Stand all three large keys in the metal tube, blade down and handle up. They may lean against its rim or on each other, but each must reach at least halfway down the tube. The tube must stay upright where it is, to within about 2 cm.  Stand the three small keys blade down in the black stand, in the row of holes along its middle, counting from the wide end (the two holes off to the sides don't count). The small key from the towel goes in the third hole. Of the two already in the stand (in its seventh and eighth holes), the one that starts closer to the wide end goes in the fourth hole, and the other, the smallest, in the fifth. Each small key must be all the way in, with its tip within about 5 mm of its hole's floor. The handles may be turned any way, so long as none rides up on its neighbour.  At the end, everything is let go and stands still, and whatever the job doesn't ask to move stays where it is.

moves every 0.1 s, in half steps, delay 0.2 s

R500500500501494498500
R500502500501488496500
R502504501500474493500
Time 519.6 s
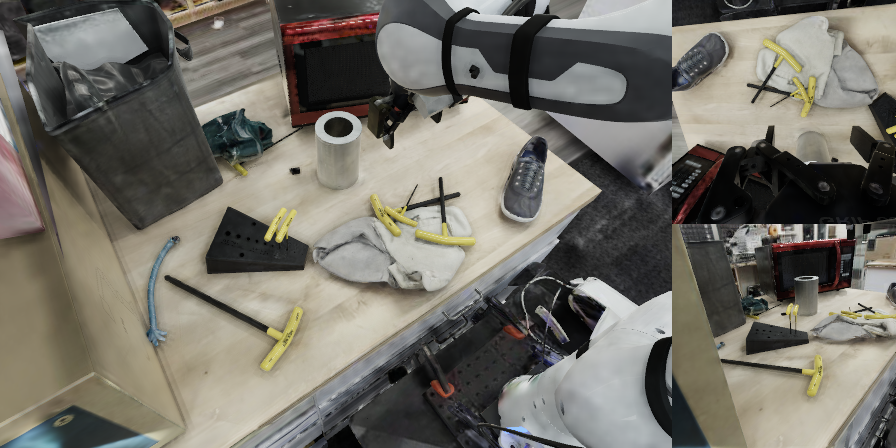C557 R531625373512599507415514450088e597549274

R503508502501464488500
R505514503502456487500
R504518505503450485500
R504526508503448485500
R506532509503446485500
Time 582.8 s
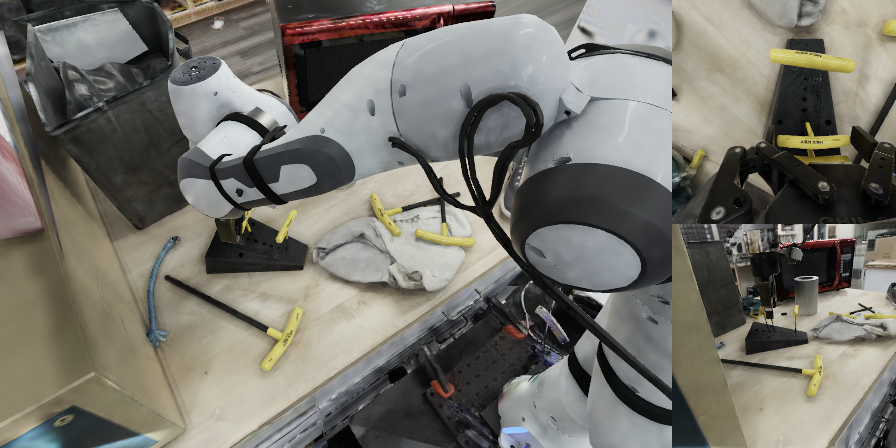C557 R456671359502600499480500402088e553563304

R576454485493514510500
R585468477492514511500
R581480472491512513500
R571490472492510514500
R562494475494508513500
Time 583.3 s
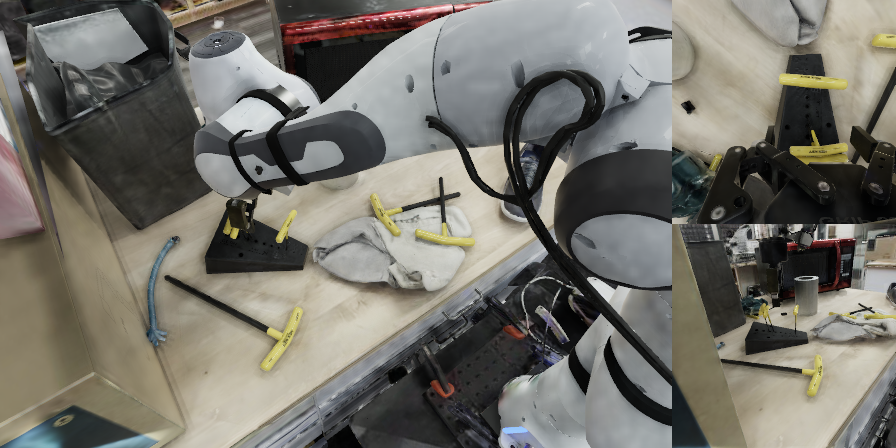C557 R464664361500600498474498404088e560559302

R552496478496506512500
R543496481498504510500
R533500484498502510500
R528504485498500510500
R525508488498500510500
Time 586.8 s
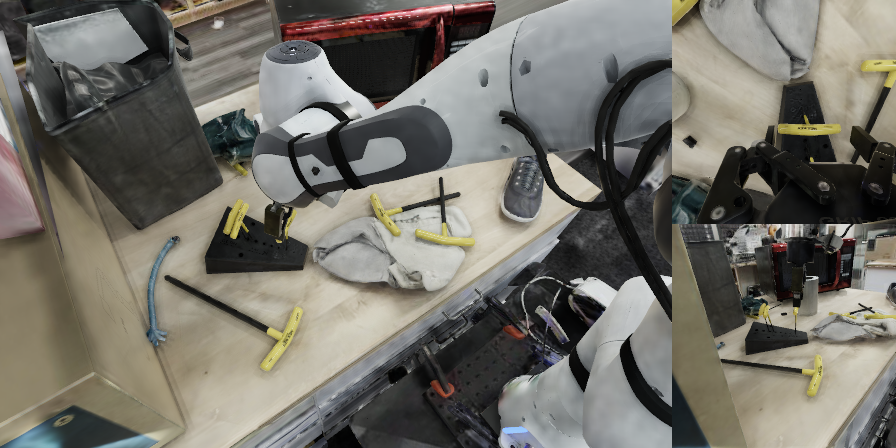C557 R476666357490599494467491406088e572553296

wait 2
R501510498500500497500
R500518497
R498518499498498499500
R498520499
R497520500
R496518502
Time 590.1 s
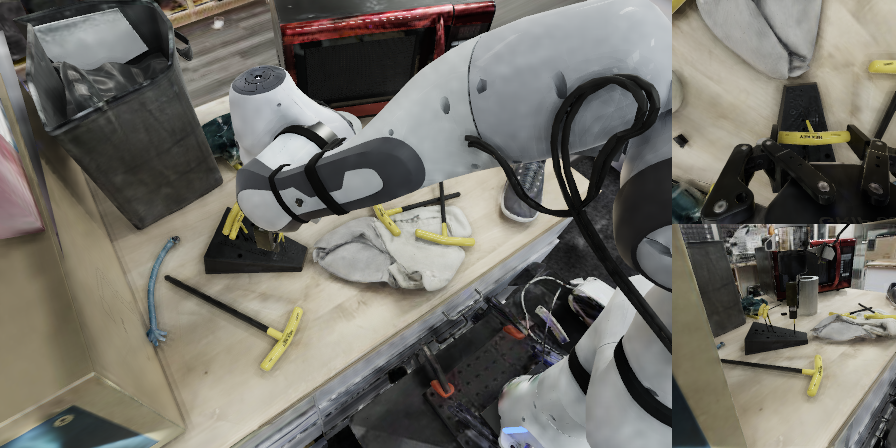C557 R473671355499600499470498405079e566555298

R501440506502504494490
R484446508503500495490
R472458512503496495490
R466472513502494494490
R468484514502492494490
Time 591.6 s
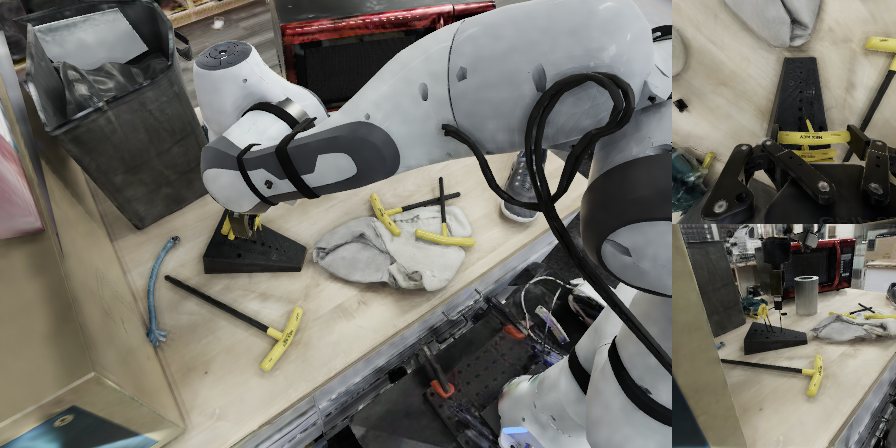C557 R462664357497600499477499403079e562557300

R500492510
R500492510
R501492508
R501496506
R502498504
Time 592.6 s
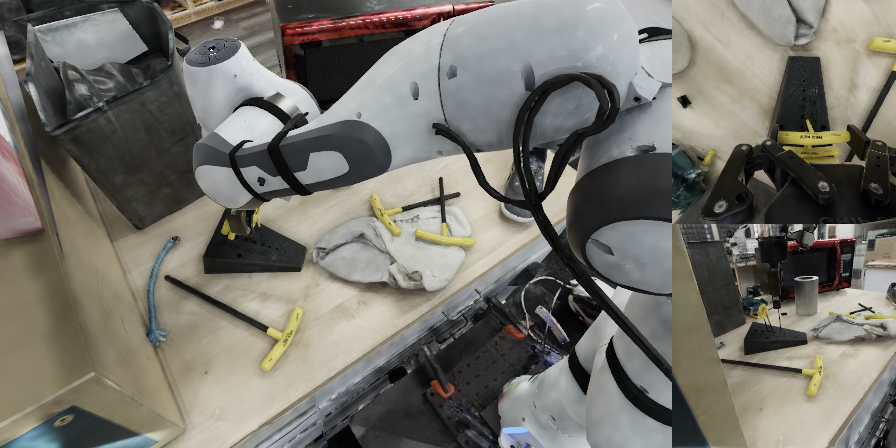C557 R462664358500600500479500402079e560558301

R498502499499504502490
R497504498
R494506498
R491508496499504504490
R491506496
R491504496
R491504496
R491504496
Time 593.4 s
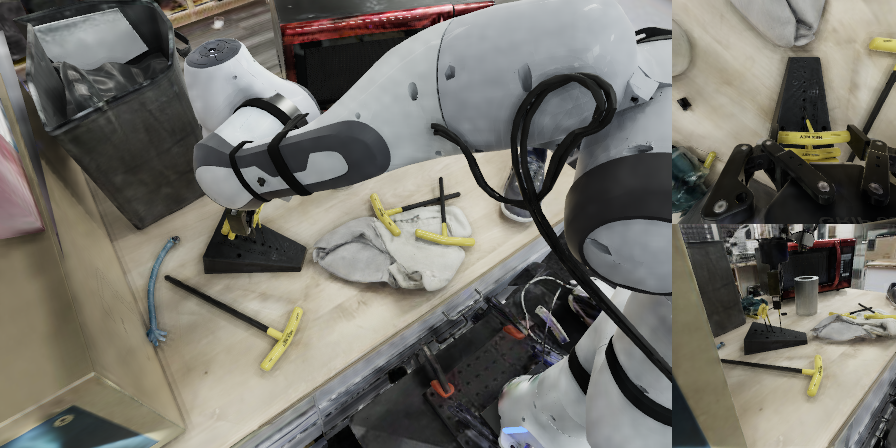C557 R462664358501600500478500403079e560558301

R491504496
R493504495
R498504496
R502502497
R504502498
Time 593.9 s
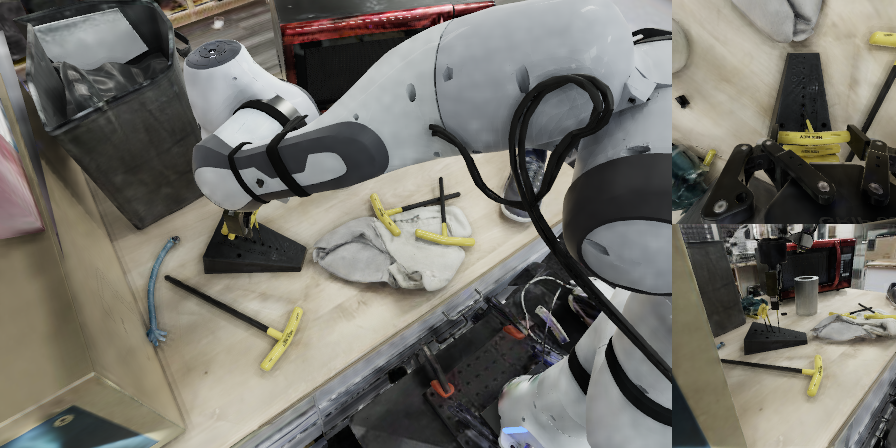C557 R461665358499600500477500403079e559558301

R504500498
R504498498
R503496500
R503496500
R503496500
R503496500
R503496500
R503496500
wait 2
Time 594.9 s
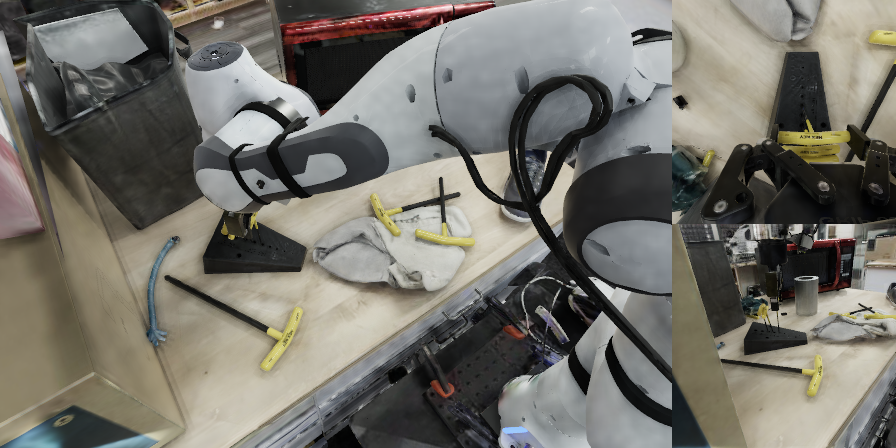C557 R461665358498600500476499403079e560558301

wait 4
R502502501
R502504501
R503506500
R503508500
R502508501
R502508501
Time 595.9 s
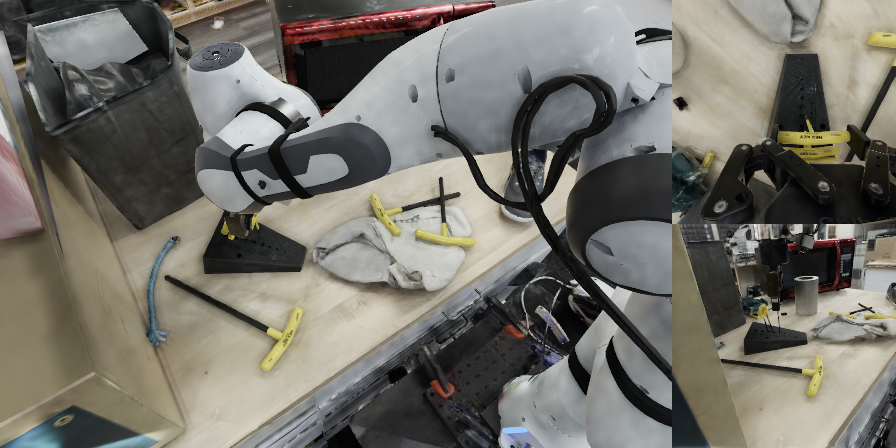C557 R461665358499600500476499403079e560558301

R502512501
R502516501500500503490
R502514501
R502516501501500506490
R502516501501500506490
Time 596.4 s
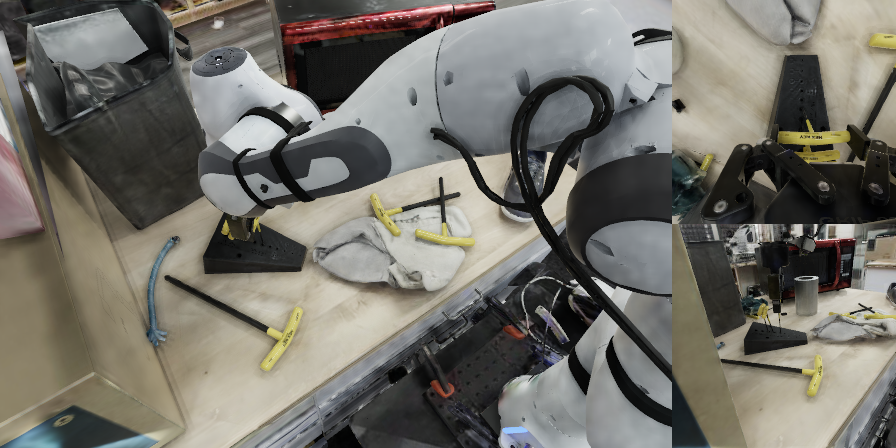C557 R462667357498600500476499403079e560558301

R502512501
R503514502501498506490
R502514501503498507490
R503510500501498506490
R503512500501498506490
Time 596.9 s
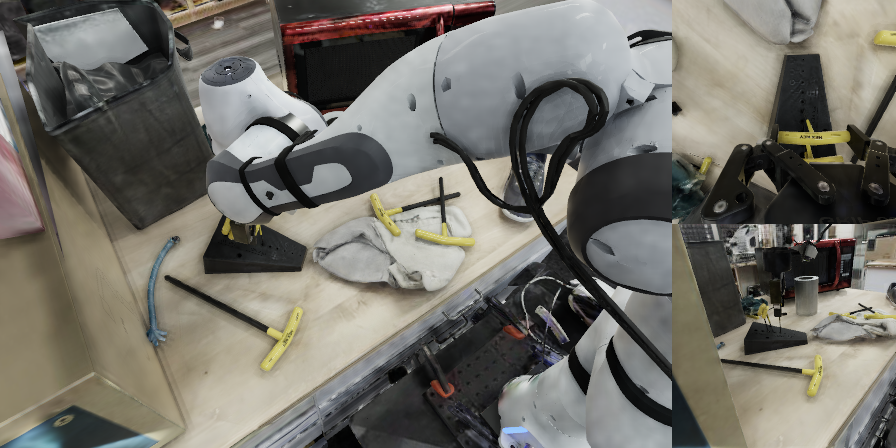C557 R462670357496600500475499403079e560558301

R503512500500498507490
R502510501501496506490
R502506501
hold
hold
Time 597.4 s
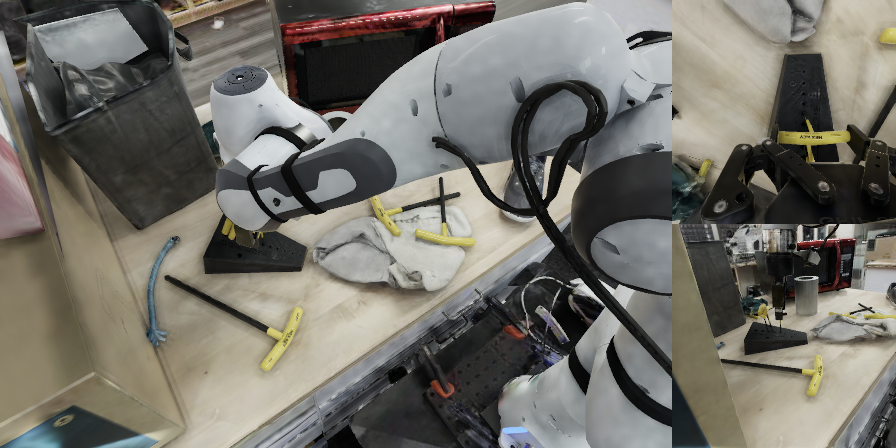C557 R462672357493600501475499403079e561558301

hold
hold
hold
hold
hold
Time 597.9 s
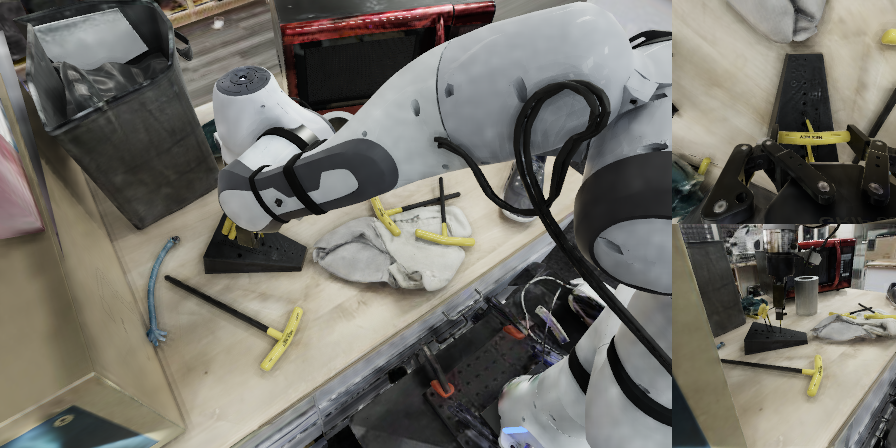C557 R463672357492600501476499403079e561558300

hold
R500500497500502500514
R500500497500502500509
R498500499500502500509
hold
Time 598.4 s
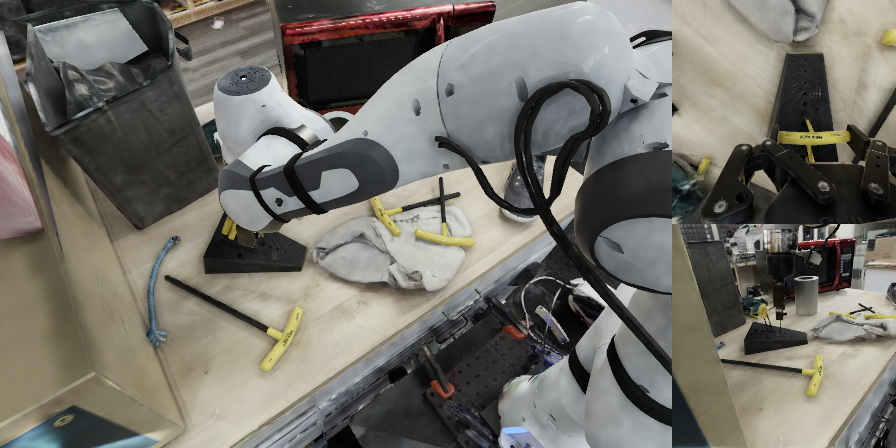C557 R463672357492600501477499403082e561558301

R500478500
R500458500
R509446501505490496460
R519442501510478490460
R539452503514466483460
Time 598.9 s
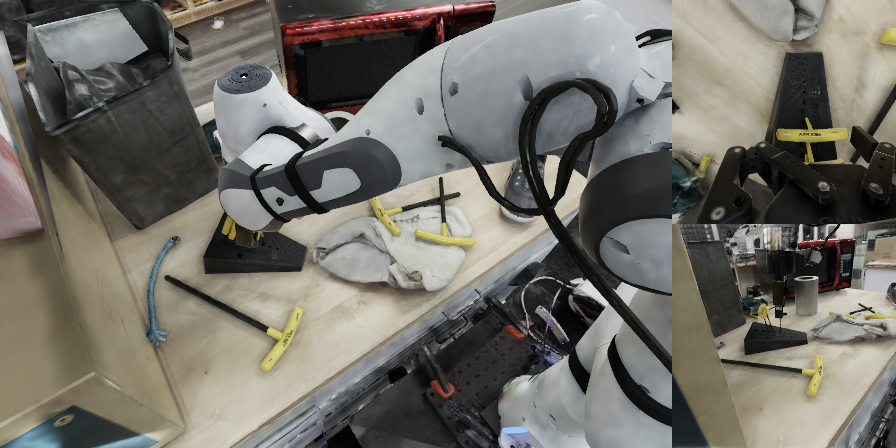C557 R462671357491600502477499403088e562557300

R557466506518458478460
R579480509520454475464
R596488509520452475474
R581492506514464480483
R589492506513466482492
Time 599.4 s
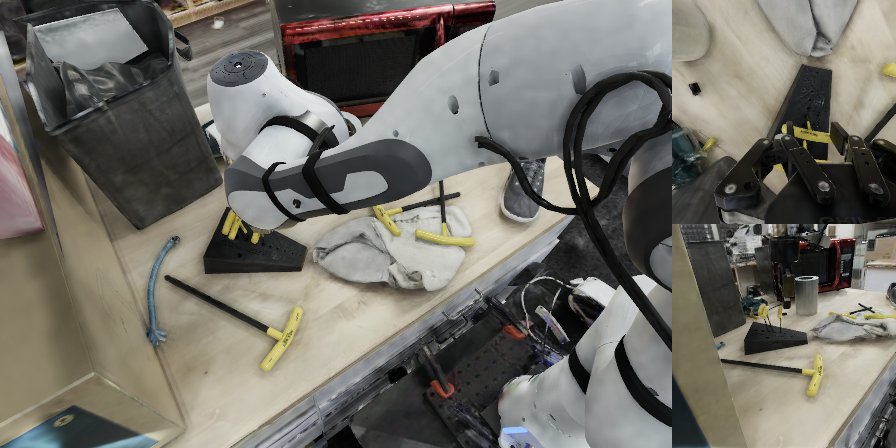C557 R469664358497599510498510400043e567554297

R595492511513466482500
R591494513513468482500
R597494515512468484500
R602496515512466484500
R602496515510466485500
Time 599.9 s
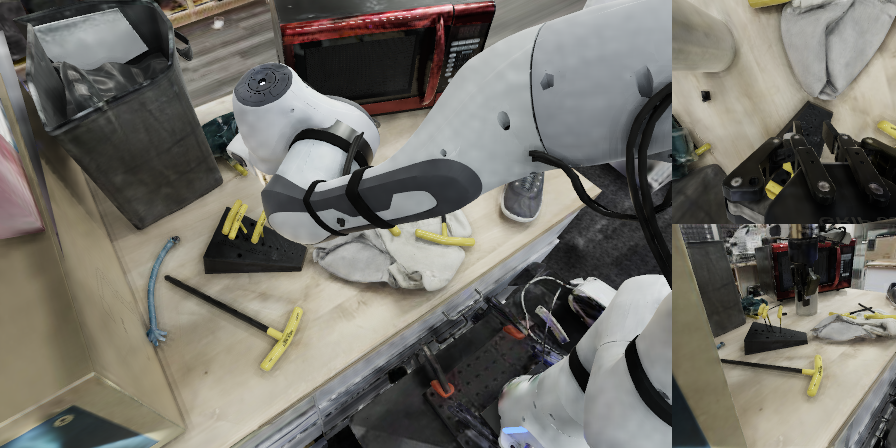C557 R483664359504598517521516403031e575551293

R603498516512466486500
R603498516512464486500
R603500516512464486500
R604500515511464488500
R604500515511462488500
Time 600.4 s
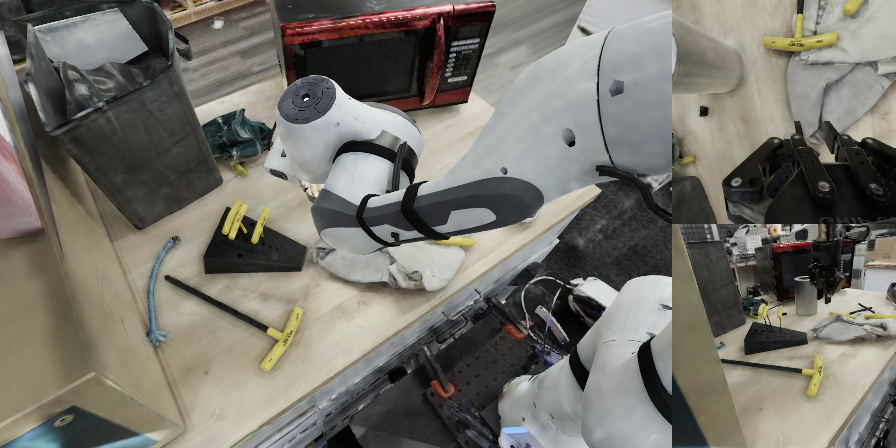C557 R501665361510597523542517411031e585549288

R602500515511464488500
R602500515511462488500
R600500514508462489500
R596500514508464489500
R596500514508462489500
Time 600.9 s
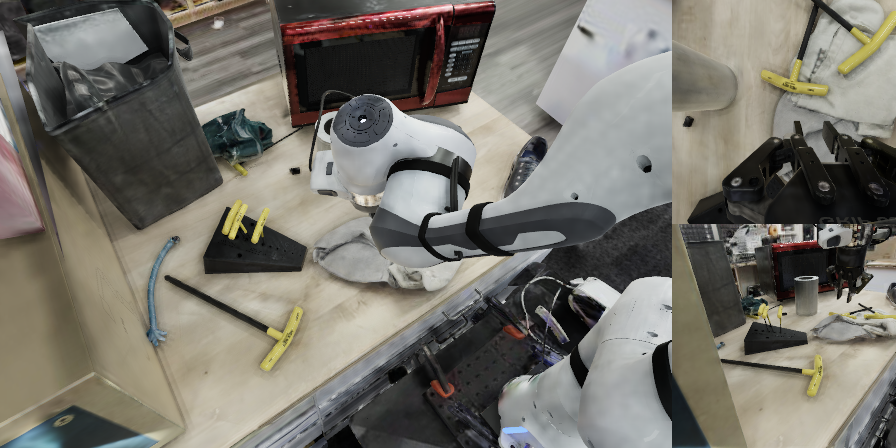C557 R519667363512594531562517423031e596548282

R596502516508460489500
R584500513507464490500
R586502514507460490500
R588502513508456489500
R570500512507464490500
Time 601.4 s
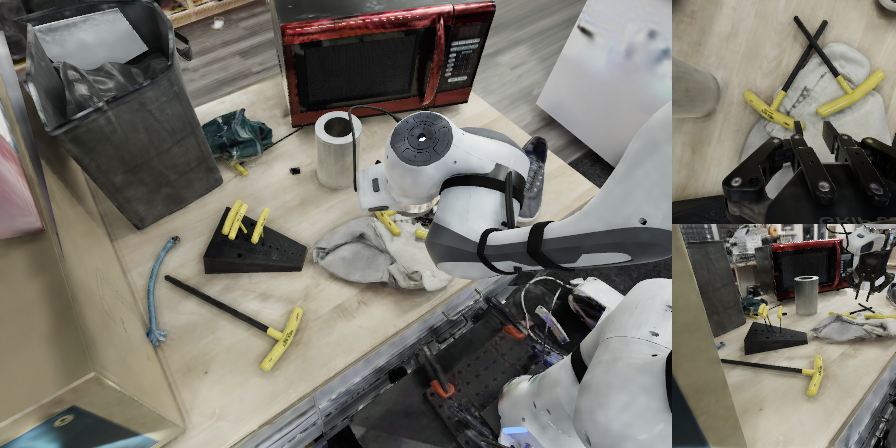C557 R537669365513592536579513440031e606549275

R568502511507462490500
R568502511505456489500
R551500511506466492500
R545500509504462491500
R539498510505456489500
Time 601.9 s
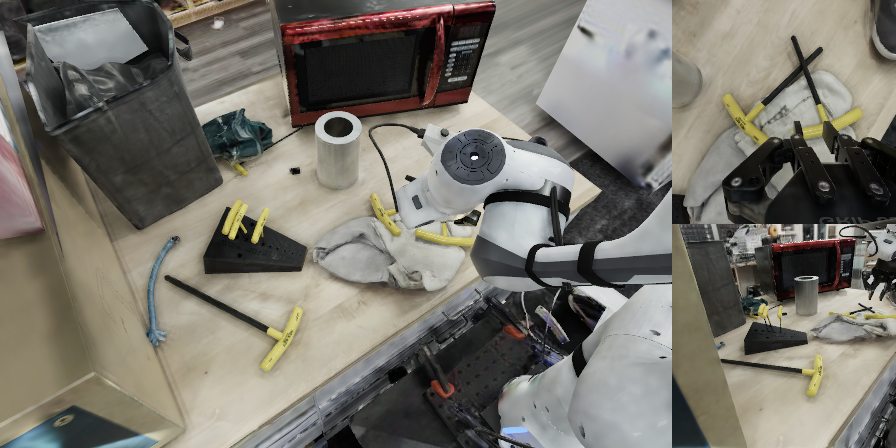C557 R550671366511590542592507461031e614552268

R531512512504458491500
R526520511503464492500e517504507
R518526510502472494500e506498519
R510520510501478496500
R505518511502486497500
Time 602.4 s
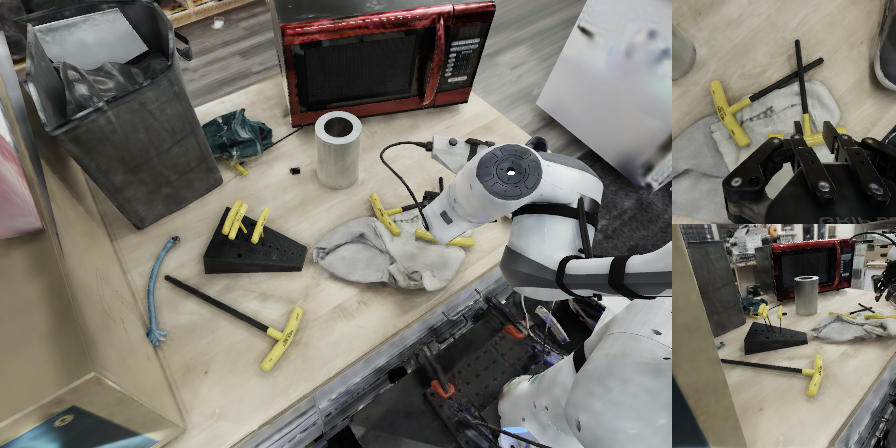C557 R557673367506589545599502483031e618554265

R501518513501492498500
R501522516
R501524516
R503524517
R503520517
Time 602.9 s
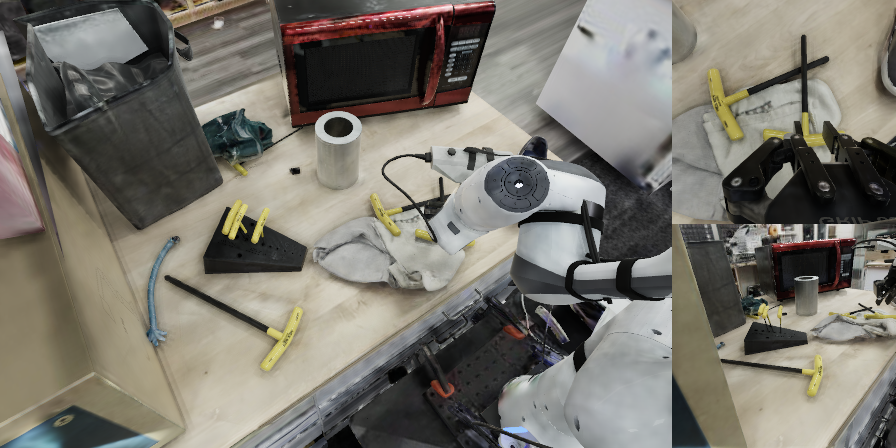C557 R557676366504589546600500491031e617553267

R502514518
R502506518
R502502521e496496524
R502500521
R499498522
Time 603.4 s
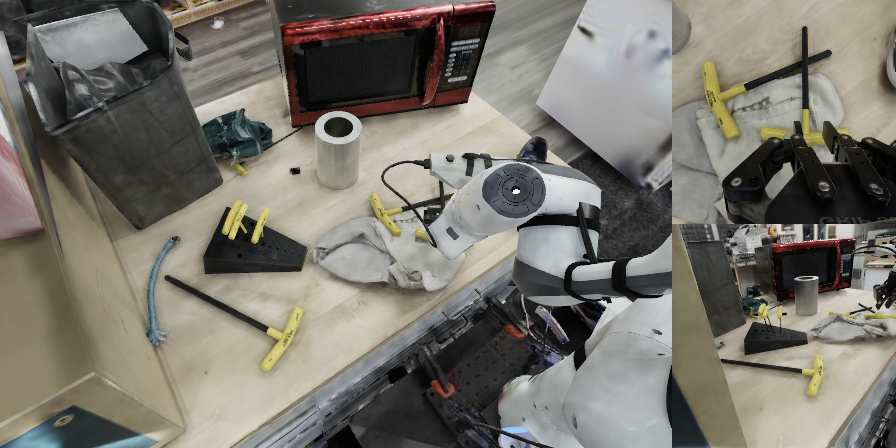C557 R557680366504589545600500492031e615552269

R496498517
R492500511
R494502505
R496502502
hold
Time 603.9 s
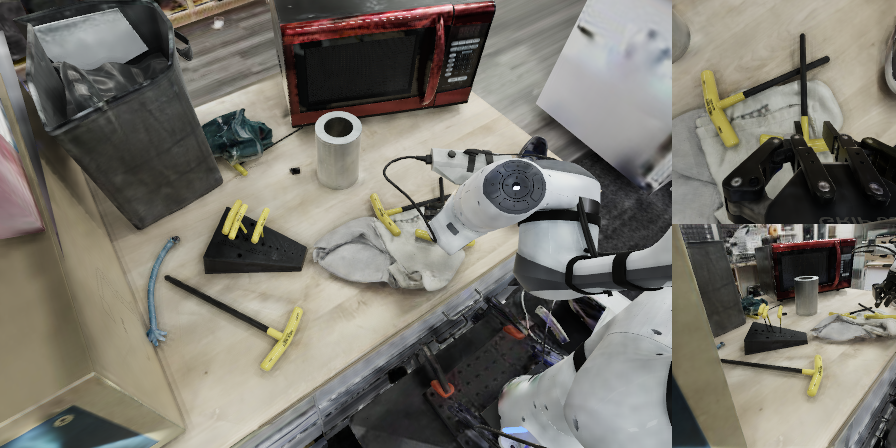C557 R558679368504588546600501490031e615552271

hold
hold
hold
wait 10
R502502497
R502502497
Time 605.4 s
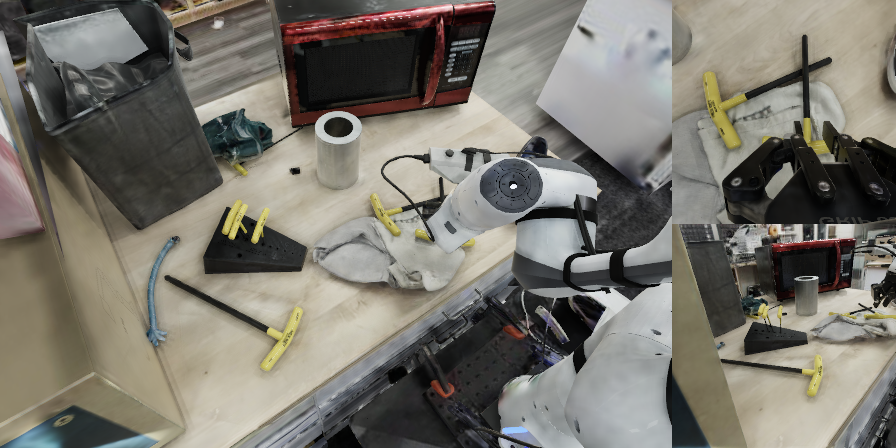C557 R557679369504588546600501490031e614551272

R504514498
R503524502
R503534502
R502540504
R503536507
R500532510
R500526514
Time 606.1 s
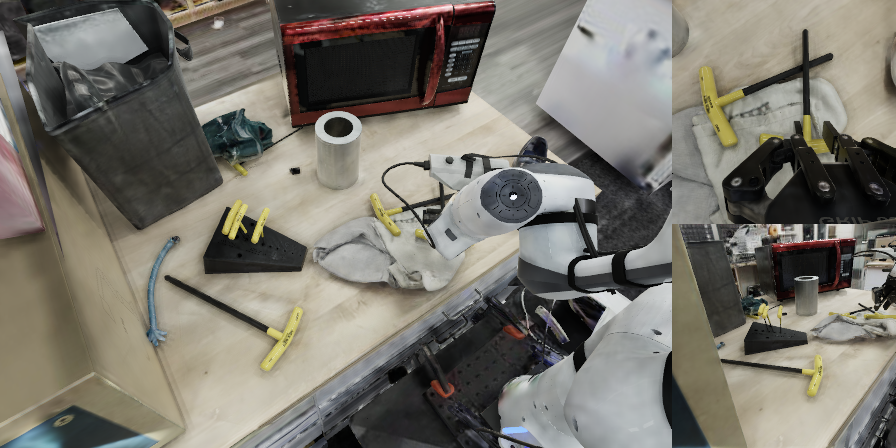C557 R558683368504588547600501491031e612551274

R498524516
R498524516
R498526516
R497524515
R497518515
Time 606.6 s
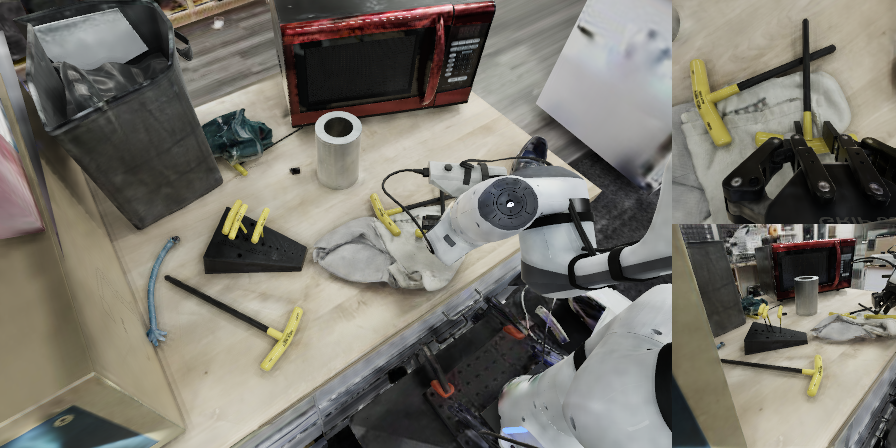C557 R558686367504588547600500491031e608550278

R495514514
R496510512
R496508512
R496506512498502499470
R498506510498502499470
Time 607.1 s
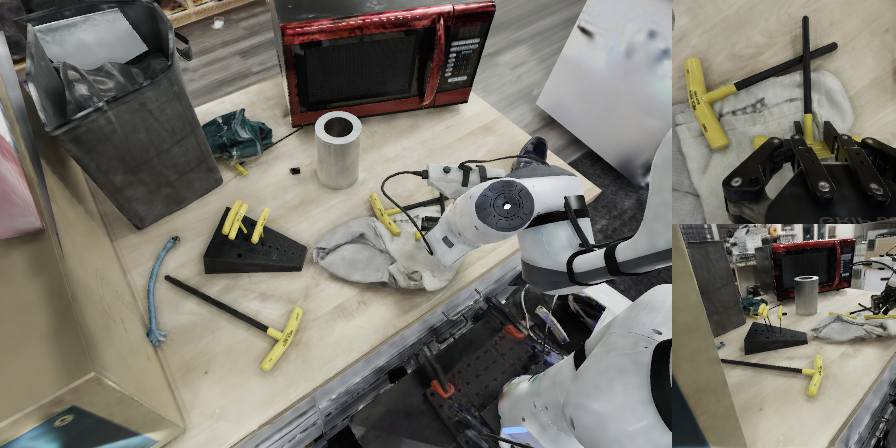C557 R558688368504588547600500491031e605549281

R498506506498500499473
R499506502498500499482
R498506499498500499488
R500504497498500499488
R500504497497500500488
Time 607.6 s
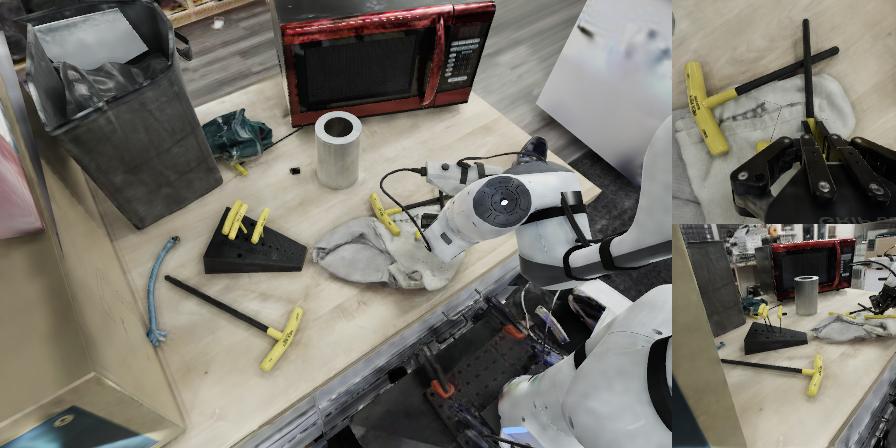C557 R558688370504588547600500491013e604549283

R501504496
R501504496
R501504496
R501504496
R501504496
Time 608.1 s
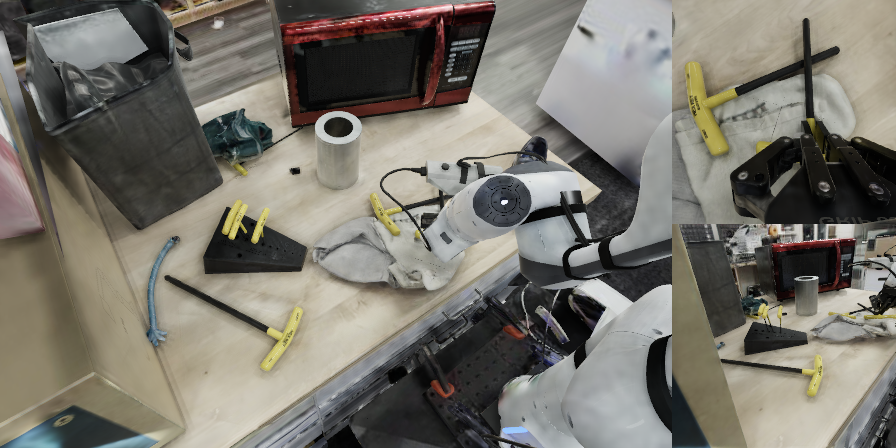C557 R558689370504588547600501491013e604549283

R501482496
R499462494498502499490
R495434497496512502490
R492408497494520505490
R480400501490528510490
R470400504487534515490
R455402512483536520490
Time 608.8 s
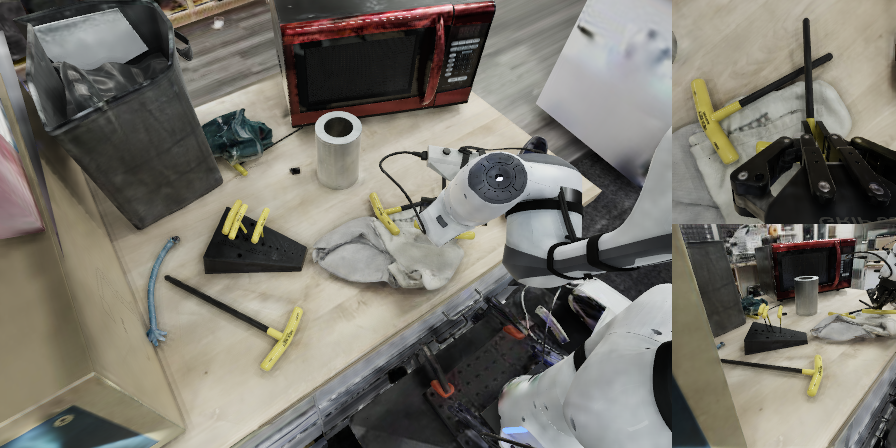C557 R556682372506590543598503481013e607549279

R443406521478538521490
R431404532474536523490
R421402540471536524490
R413400547470532525490
R407400552467532526490
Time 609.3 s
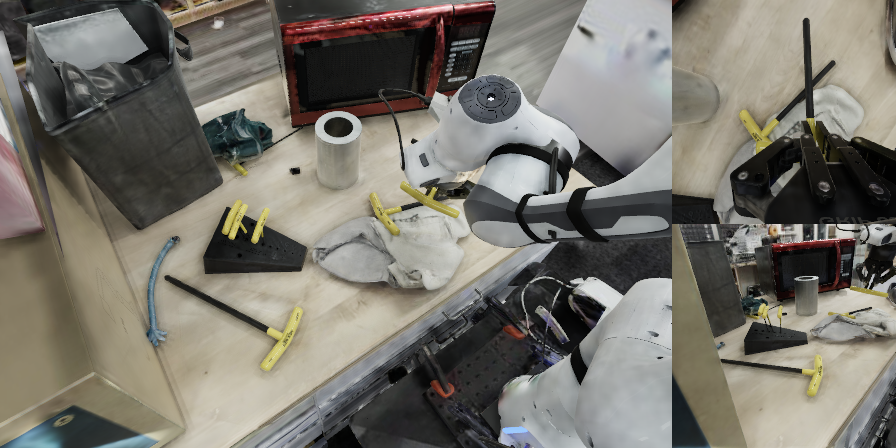C557 R546665378502594533588514454013e613551277

R403402554466528527490
R400400555465528529490
R400402555465524529490
R399402553464522531490
R400404552463520532490
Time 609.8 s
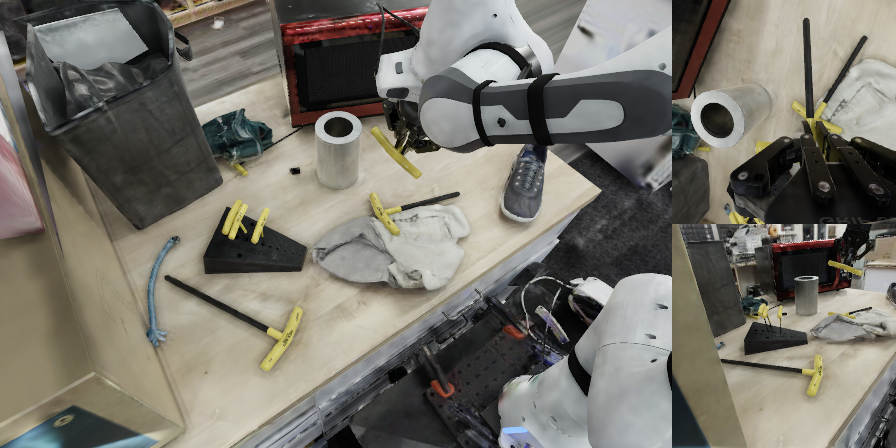C557 R529646390488597519569522431013e606549286

R400404552464520533490
R405408548464518533490
R407410545465516536490
R414416539465516536490
R419418536465514539490
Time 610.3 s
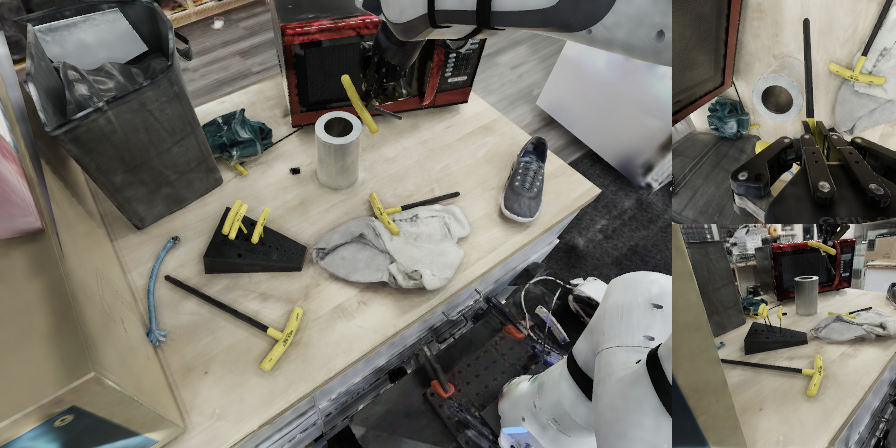C557 R511631401468595505548520414013e591550296

R428424530467512540490
R436428526468512541490
R449436520468512541490
R456440513467512543490
R468448504470510543490
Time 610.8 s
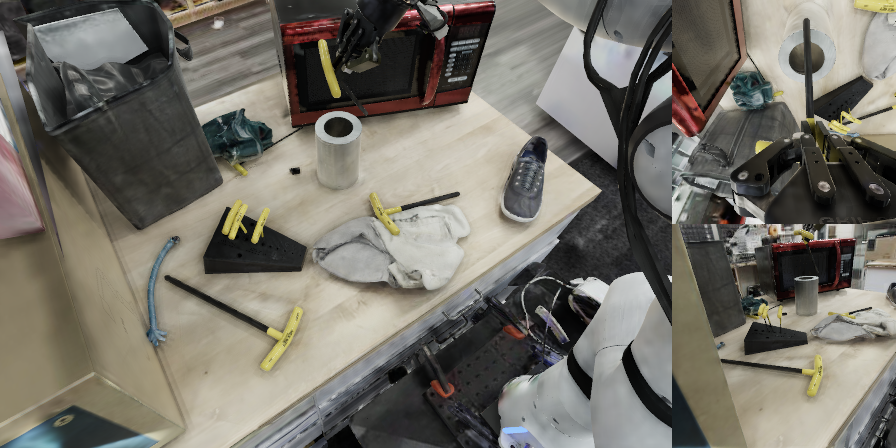C557 R497621410447584494528511405013e578553303

R477454498471510541490
R485464490480504532490
R490470483487498525490
R490474476491494520490
R490476473493492520490
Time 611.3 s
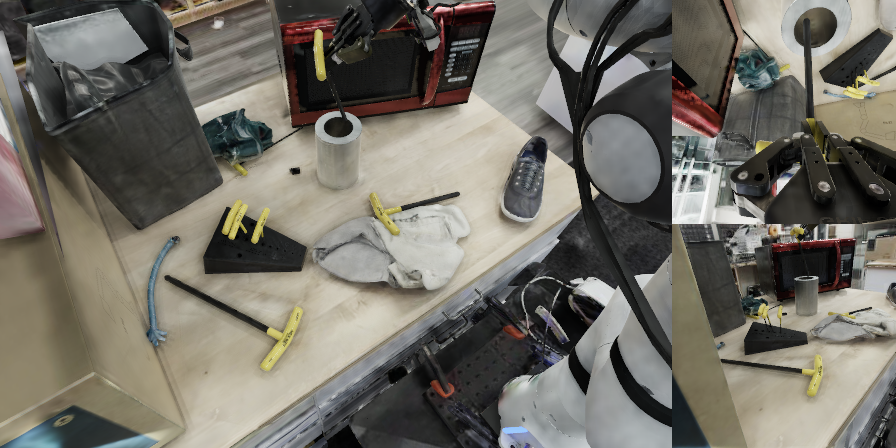C557 R493620415430571489515499401013e574556308

R492472473496492517490
R495468472498490516490
R495462472500490514490
R495460472500490514490
R495458472500490514490
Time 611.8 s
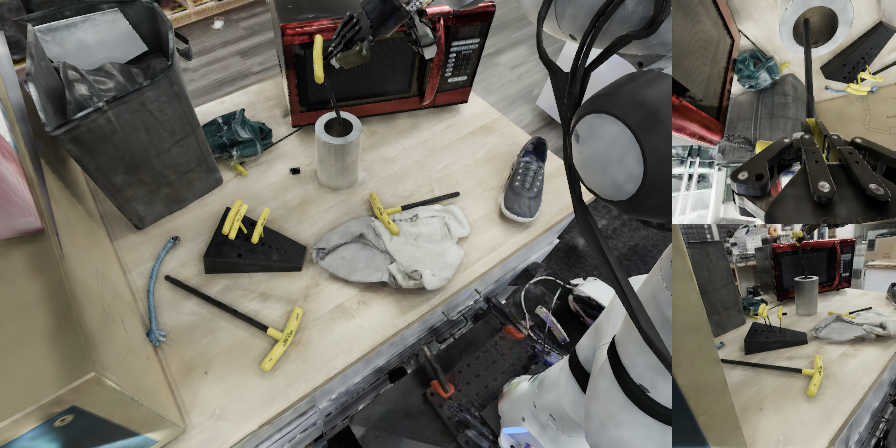C557 R492622415429569488512496401013e573556309

R495458472500490514490
R498462474501490513490
R504470481500492510490
R504482488500496507490
R505494493
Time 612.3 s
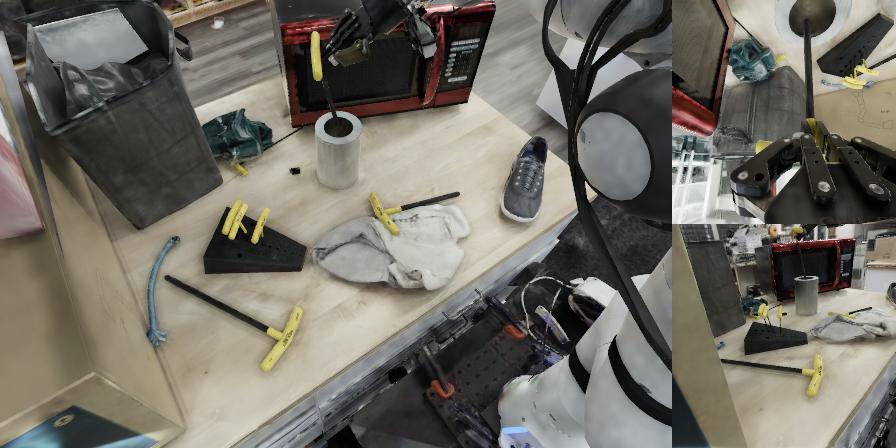C557 R491619413426566486515497401013e574556309

R502504497
R500508497
R497506500
R497502500
hold
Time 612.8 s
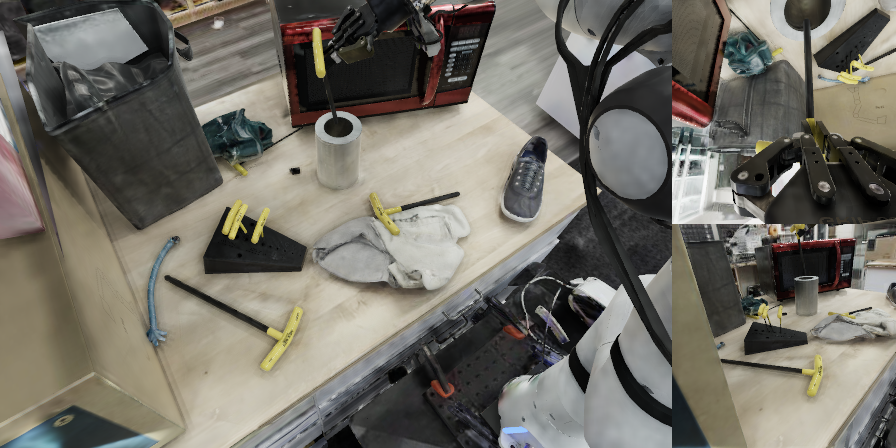C557 R492617411424564485518497402013e575555308

hold
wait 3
R498500503
R499500504
R499500504
R499500504
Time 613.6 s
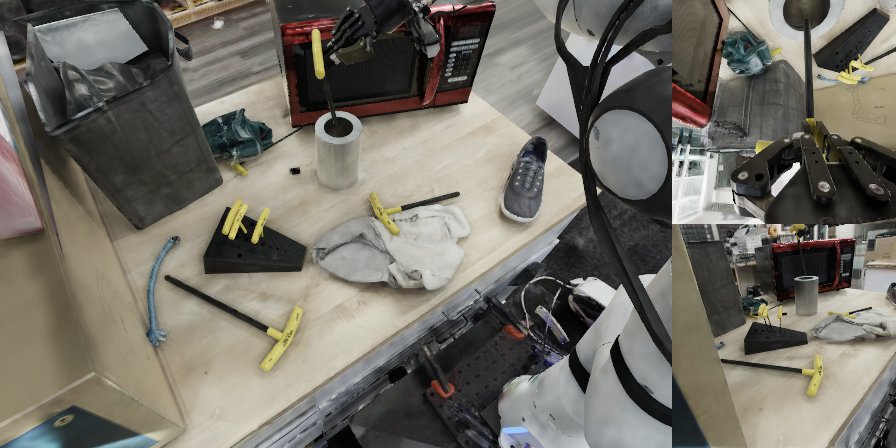C557 R492617411424563484518497402013e575555308

R499500504
R499500504
R499500504
R502514504
R506528502
R507546500
R508560499
R508574499
R510580500
R510584500
R510586500
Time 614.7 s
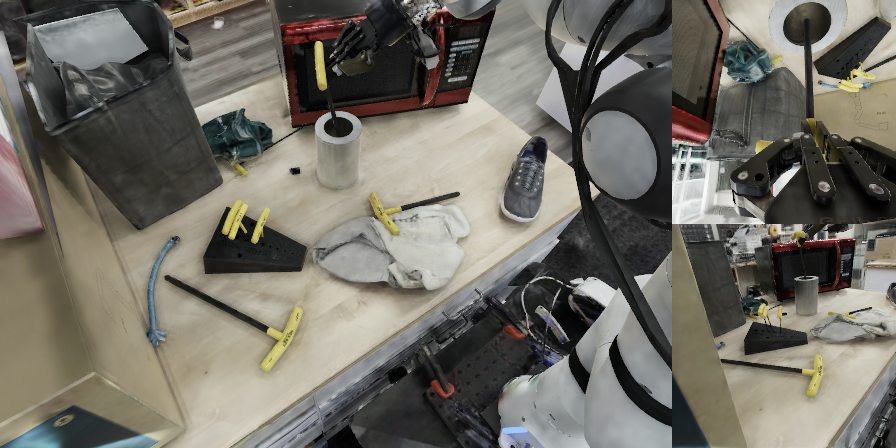C557 R493624411425564485517496401013e574556309

R512584501
R512584501
R512584501
R509580501
R507560500
